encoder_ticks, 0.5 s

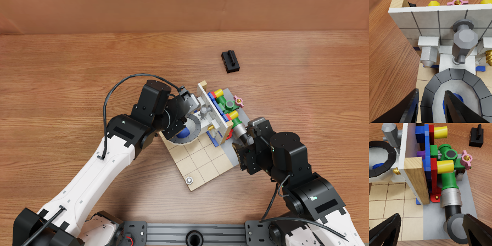R joints 23 43 37 -36 -4 -1, 236 -136 194, 66 35 -67, 44 -90 -3, 68. L joints -26 80 61 -30 12 27, 319 41 191, 46 -48 -75, -82 -55 -15, 28. Camera 25 33 888, 36 0 -93, 0 -100 0
2307,2532,2470,1639,2004,2042,68,1749,2960,2743,1701,2190,2352,28

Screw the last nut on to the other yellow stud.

2170,2738,2702,1572,1934,1957,61,1740,2965,2840,1576,2171,2180,28
